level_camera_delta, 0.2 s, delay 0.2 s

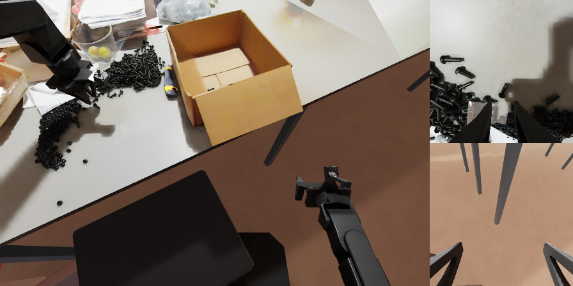R 316 590 203, 11 56 82, 99 -14 -4, 99. L -367 414 391, 1 100 0, -23 0 -97, 27. Base. Camera 455, -1 87 50, 100 1 0

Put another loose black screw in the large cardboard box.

R500500500500500500500 L500512499500500500501
